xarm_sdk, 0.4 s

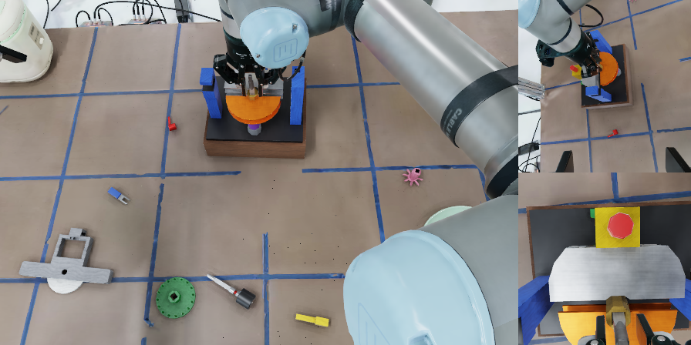R 657 13 173, 0 0 -100, -5 -100 0, 30. L 520 255 491, 30 -41 -86, -93 7 -35, 81. Camera 177 -28 802, 42 4 -91, -1 -100 -5
right.set_servo_cartesian([656.8, 13.3, 173.4, -179.9, -0.3, -2.9])
right.set_gripper_position(285)
left.set_servo_cartesian([520.4, 254.6, 491.5, -157.7, -21.1, -102.7])
left.set_gripper_position(777)

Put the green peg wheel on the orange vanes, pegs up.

right.set_servo_cartesian([638.6, 20.1, 248.1, -179.9, -0.3, 0.7])
right.set_gripper_position(291)
left.set_servo_cartesian([520.6, 254.7, 491.4, -157.6, -21.0, -102.7])
left.set_gripper_position(780)
